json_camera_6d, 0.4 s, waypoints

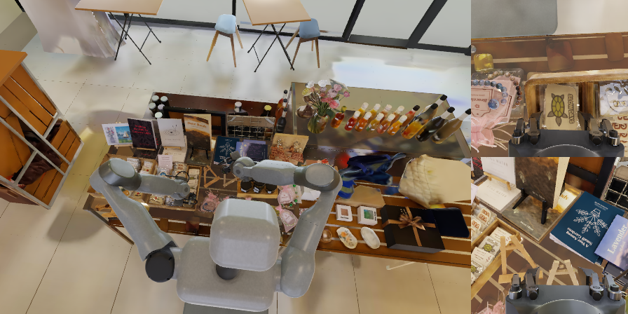R -46 55 1398, -29 3 96, 87 -40 28, 61. L -268 241 1448, 1 35 94, -99 -13 6, 56. Camera 1395, 3 -53 -85
{"right": {"position": [-0.046, 0.055, 1.398], "rotation": [-0.394, -0.915, -0.089, 0.871, -0.402, 0.281], "gripper": 0.061}, "left": {"position": [-0.268, 0.241, 1.448], "rotation": [-0.141, 0.926, -0.349, -0.990, -0.130, 0.055], "gripper": 0.056}}

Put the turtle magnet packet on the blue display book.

{"right": {"position": [-0.046, 0.056, 1.398], "rotation": [-0.394, -0.915, -0.089, 0.871, -0.403, 0.282], "gripper": 0.061}, "left": {"position": [-0.269, 0.242, 1.446], "rotation": [-0.140, 0.925, -0.354, -0.990, -0.129, 0.055], "gripper": 0.056}}
